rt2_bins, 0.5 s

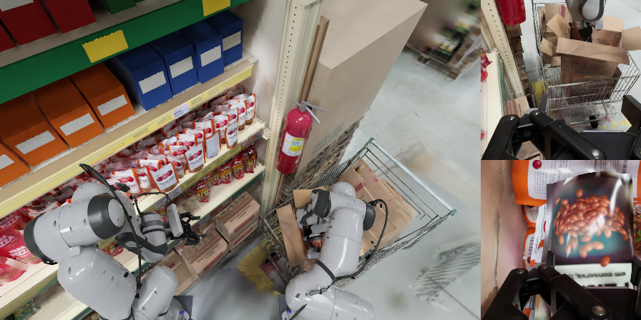R 414 -455 -414, -42 -7 -91, -16 99 0, 78. L 355 148 -53, 32 -81 -49, -93 -36 0, 88. Camera -93 -9 1133, 57 -1 -82, -1 -100 1

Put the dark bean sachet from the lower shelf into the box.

0 129 127 127 127 128 130 0 128 128 128 128 128 128 1
